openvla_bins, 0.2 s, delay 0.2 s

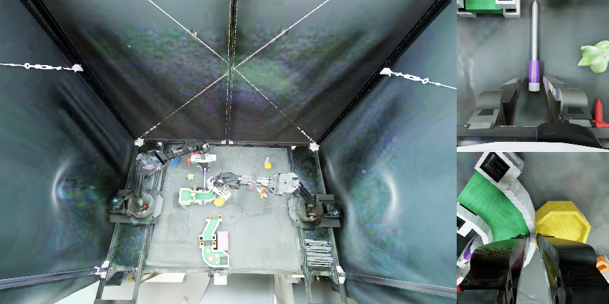R -76 260 1191, -18 57 80, 72 63 -29, 6. L -148 105 1280, 1 68 73, -100 4 -2, 30. Camera 1226, 2 -45 -90

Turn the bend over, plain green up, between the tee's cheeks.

128 128 128 128 128 128 0 128 128 128 128 128 128 120
